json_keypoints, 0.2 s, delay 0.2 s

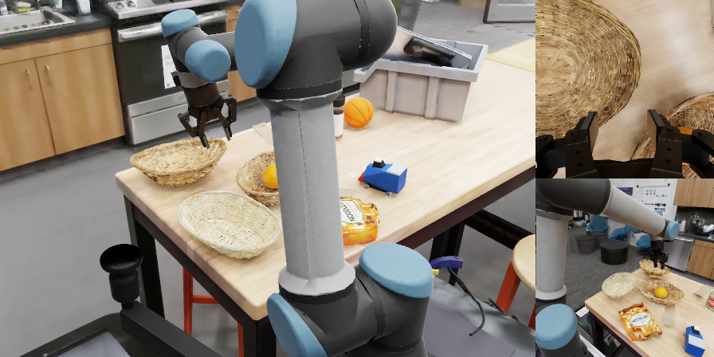R 570 -119 119, -5 -24 -97, -43 -87 24, 45. Camera -331 629 701, 60 -61 -51, -71 -70 0
{"arm": {"points": [576.3, -90.4, 235.7, 584.1, -90.8, 111.7, 556.5, -147.3, 127.0]}}

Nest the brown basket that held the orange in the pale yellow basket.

{"arm": {"points": [702.6, 84.2, 218.4, 689.2, 53.1, 98.9, 670.6, 0.9, 131.9]}}
